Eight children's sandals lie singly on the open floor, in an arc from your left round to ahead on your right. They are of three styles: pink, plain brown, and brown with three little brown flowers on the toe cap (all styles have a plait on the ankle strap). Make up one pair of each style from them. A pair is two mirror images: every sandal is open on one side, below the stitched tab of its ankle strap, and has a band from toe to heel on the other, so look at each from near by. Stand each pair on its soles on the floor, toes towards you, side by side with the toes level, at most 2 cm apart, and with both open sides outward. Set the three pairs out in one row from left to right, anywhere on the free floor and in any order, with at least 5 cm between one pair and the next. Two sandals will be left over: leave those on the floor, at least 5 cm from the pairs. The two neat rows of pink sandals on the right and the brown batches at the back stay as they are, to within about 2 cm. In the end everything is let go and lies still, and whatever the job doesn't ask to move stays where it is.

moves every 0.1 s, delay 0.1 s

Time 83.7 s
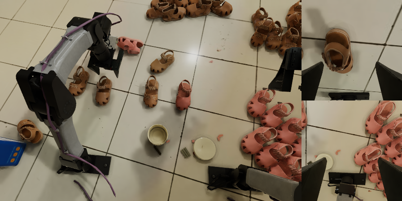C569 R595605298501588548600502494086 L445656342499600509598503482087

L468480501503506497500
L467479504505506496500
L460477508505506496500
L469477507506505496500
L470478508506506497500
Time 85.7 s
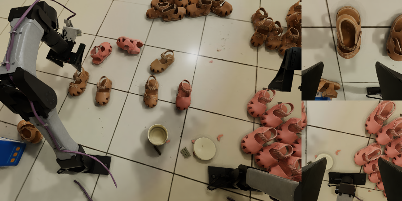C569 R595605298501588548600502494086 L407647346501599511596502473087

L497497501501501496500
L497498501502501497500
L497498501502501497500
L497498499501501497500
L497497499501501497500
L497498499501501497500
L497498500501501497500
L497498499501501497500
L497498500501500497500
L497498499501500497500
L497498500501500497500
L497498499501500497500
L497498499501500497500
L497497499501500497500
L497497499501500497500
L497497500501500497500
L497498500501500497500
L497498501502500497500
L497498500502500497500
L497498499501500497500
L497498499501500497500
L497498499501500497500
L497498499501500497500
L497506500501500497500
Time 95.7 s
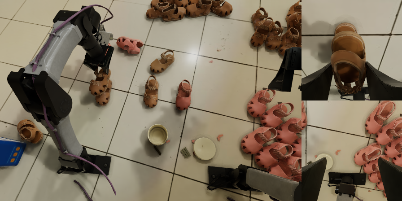C569 R595605298501588548600502494086 L443650342504600508597498475052

L538485496507496500500
L530485497507497499500
L530487497506497499500
L532489497505496500500
L538491497505496500500
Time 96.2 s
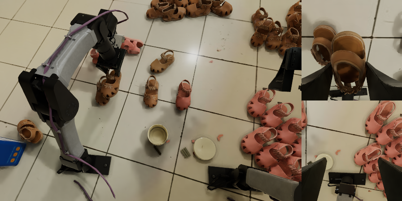C569 R595605298501588548600502494086 L455651339503600508597499476052

L531491500505497499500
L531497502505497499500
L533501504505496499500
L535504503505496500500
L529500503504497500500
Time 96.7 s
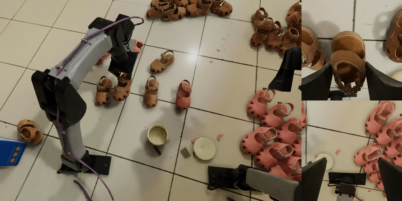C569 R595605298501588548600502494086 L468654336502600508598500478052

L521502505505498499500
L514503509506497499500
L511505508506498499500
L509508501503499500500
L507505500
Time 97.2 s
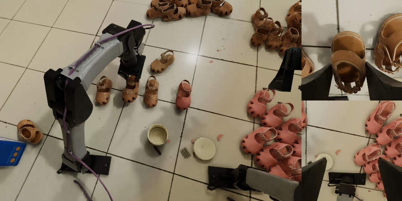C569 R595605298501588548600502494086 L476660336502600510598500480052

L505503501
L504502503503499500500
L503502503503500500500
L503502503503500500500
L503503502
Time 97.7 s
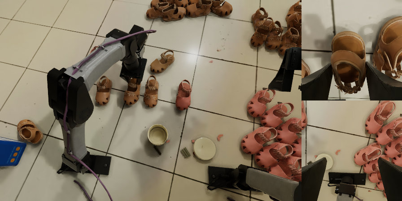C569 R595605298501588548600502494086 L476664335502600509598500481052

L504501502503500500500
L504498503503500500500
L504495504503500500500
L503494504503500500500
L503494504503500500500
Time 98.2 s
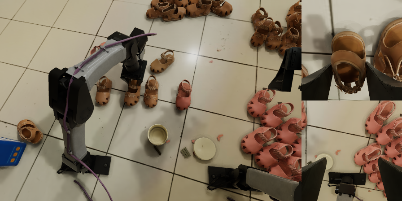C569 R595605298501588548600502494086 L476666335502600509598500481052

L503494504503500500500
L503494504504500500500
L503494505504501500500
L503494504
L502493503
L502493503
L502493503
L502493503
L502493503
L502494503
L502494503
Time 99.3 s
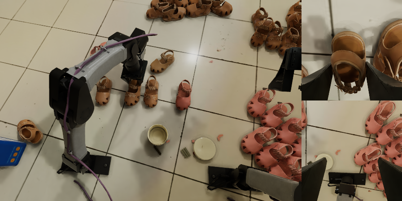C569 R595605298501588548600502494086 L477666335501600510598501481052

L501494503
L501494503
L501494503
L501494502
L501494502
L501494502
L501494502
L501494502
L501494502
L501494502
L506494503501497499500
L511495505501494499500
L511496505501494499500
L507501504500495499500
L502508500498497501500
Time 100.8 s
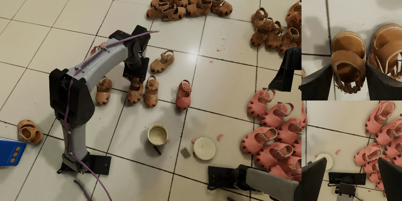C569 R595605298501588548600502494086 L480664337503599514599500483052

L500510500498498501500
L499512499498498501500
L499515499497498501500
L499515498497498502500
L498514496496499502500
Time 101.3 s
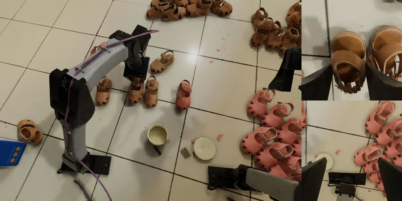C569 R595605298501588548600502494086 L480664337503599515599499484052

L498514496496499502514
L498514496496499502513
L498514496496499502508
L498514496496499502500
L498514496496499502500
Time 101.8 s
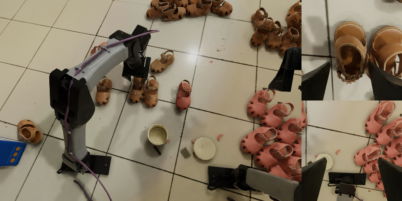C569 R595605298501588548600502494086 L480664337503599515599499485064

L498513496497499502500
L498497496
L499479497
L500458498
L503443503503500498500
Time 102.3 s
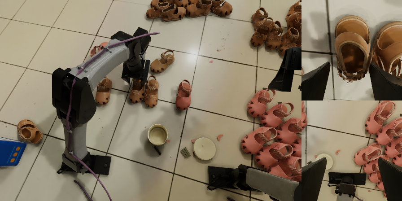C569 R595605298501588548600502494086 L479664334500600509599502485064

L496456514508493500500
L487477523511487502500
L476491525511481506523
L471492529513479507523
L465492531514477507513
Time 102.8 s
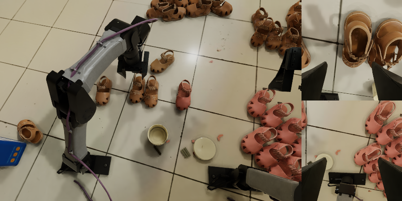C569 R595605298501588548600502494086 L477654338495599515600506495080

L462492530514476508500
L461493527514476508500
L462492526514476508500
L461491525515476508500
L461490526516476507500
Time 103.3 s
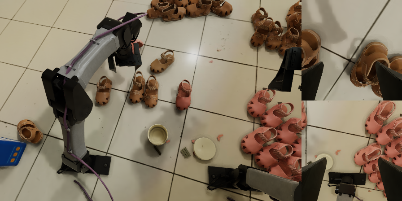C569 R595605298501588548600502494086 L466655348480594527596514523087

L461491526516476507500
L460489525516476507500
L461490526516476507500
L461492526516477508500
L461494526516477508500
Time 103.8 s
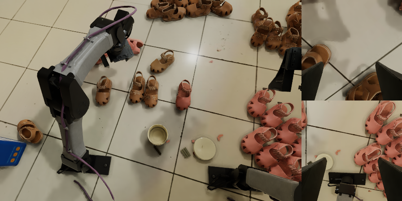C569 R595605298501588548600502494086 L455654357464586536585515551087

L461497526516477508500
L469498519511483506500
L471497518511484506500
L473495518511485505500
L473494519512485505500
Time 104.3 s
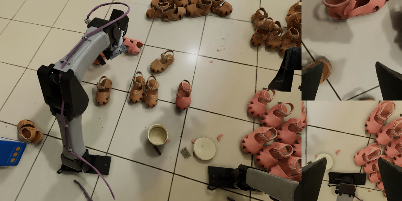C569 R595605298501588548600502494086 L445655364450577538571512569087

L477492516510489504500
L479490515510490503500
L481489514509491503500
L481490513508491503500
L481491513508491503500
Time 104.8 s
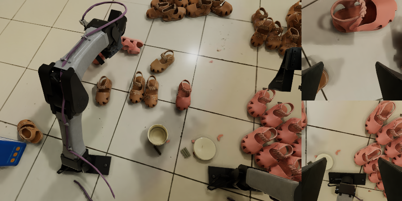C569 R595605298501588548600502494086 L441655367443572539563508577087

L481491513508492503500
L481491513508492503500
L482491513508492503500
L485492511506494502500
L488491509505495502500
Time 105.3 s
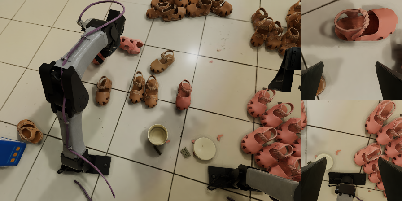C569 R595605298501588548600502494086 L437655369438569538557506582087

L489490509505496501500
L489490508504497501500
L490491507504497501500
L490491507504497501500
L490491507503497501500
L490491507503498501500
L490492506503498501500
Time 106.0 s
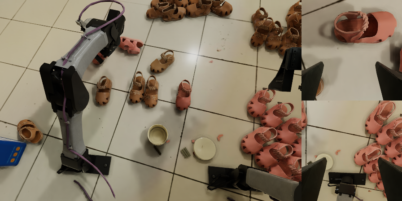C569 R595605298501588548600502494086 L437655370438568539556504583087

L489492505503498502500
L489493505503498502500
L489493504502498502500
L489494502501498502500
L489493502501498502500
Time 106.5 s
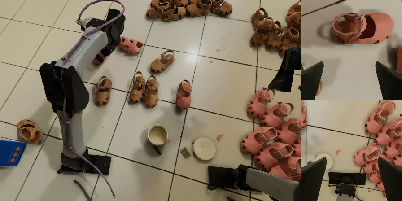C569 R595605298501588548600502494086 L437655371438568540556503583087

L489493502501498502500
L489493503501498502500
L489493502501498502500
L489493503501498502500
L489493503501498502500
L489493502501498502500
L489493503501498502500
L489493502501498502500
L489493503501498502500
L489493502501498502500
L489493503501498502500
L489493503501498502500
L489493502501498502500
L489493503501498502500
L489493503501498502500
L489493503501498502500
L489493503501498502500
L489493503501498502500
L491494503
L494496502
L498498500
hold
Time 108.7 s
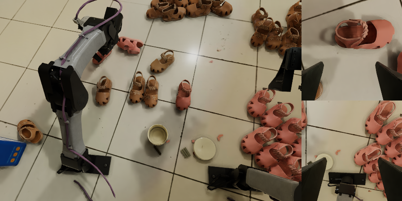C569 R595605298501588548600502494086 L435653372436566539554502584087

hold
L492503507500498500500
L485507514500496500500
L478515517500497500500
L477520515
L485516510
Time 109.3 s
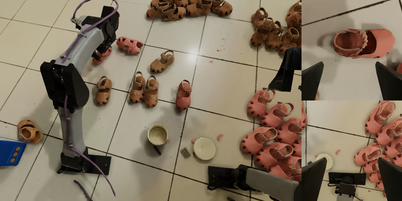C569 R595605298501588548600502494086 L430656376435566538551501586087

L489517505497501500500
L492519503497502500500
L492521504497502500500
L493518500496502500500
L495518499495502499500
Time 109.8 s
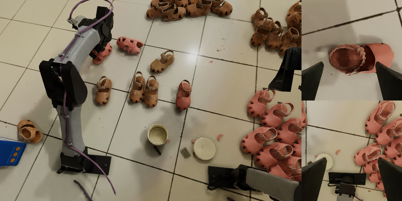C569 R595605298501588548600502494086 L424659380434564539550499587087

L496518499496502499500
L497518500496502499500
L497517499496502499500
L497517499496502499500
L497517500497502498500
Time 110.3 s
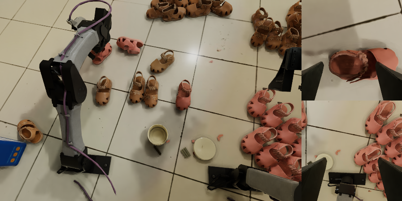C569 R595605298501588548600502494086 L422661381433564538550501587087

L498516499497502498500
L499516497496502498500
L501514496496502499494
L502514497496502499494
L502514497496502499487
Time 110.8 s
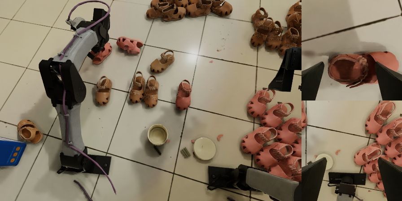C569 R595605298501588548600502494086 L420662382434564538550500587083

L503513497497502499487
L503511497497502498487
L503510497497502498487
L503510497497502498487
L503510497497502498487
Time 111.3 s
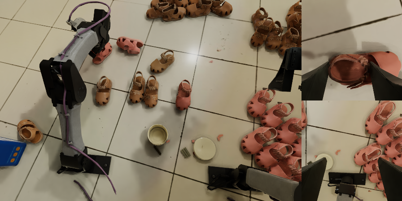C569 R595605298501588548600502494086 L420663382434565538550501587065

L502509497497502498487
L503509497497502498487
L502509497498501499494
L502509497498501499494
L503509497498501499494
